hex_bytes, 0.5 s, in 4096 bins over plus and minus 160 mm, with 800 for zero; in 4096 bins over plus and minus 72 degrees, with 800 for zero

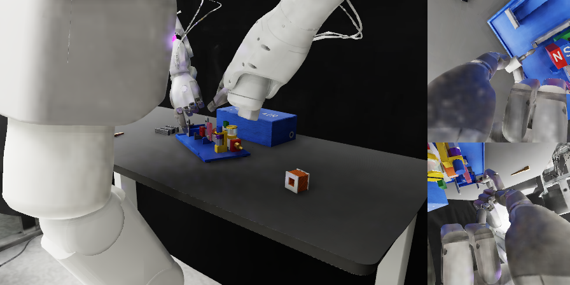R 4 191 947, -43 76 49, -41 32 -85, 28, tips -42 -81 195, -39 -115 195, -19 -80 97, 0 -82 92, 20 -87 81. L -96 289 1093, 3 92 39, 52 32 -80, 11, tips -39 90 191, -38 109 193, -17 78 100, 1 80 93, 21 82 84. Camera 347, 0 30 95, 100 0 0

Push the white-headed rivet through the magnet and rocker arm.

800800800800800800B0880080080080080080080080080080080080080080080085890A7C97EB824890FFF800800800800800800800800800800800800800800800
